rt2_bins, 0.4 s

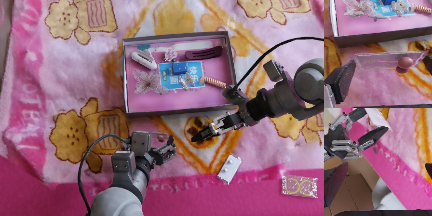R 355 -3 139, -28 73 -63, 35 -53 -77, 100. L 375 111 85, 70 -21 -69, -10 -98 19, 85. Camera 99 85 1055, 34 1 -94, 3 -100 0

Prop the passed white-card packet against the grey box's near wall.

0 119 108 111 84 101 159 0 149 143 104 158 169 158 65
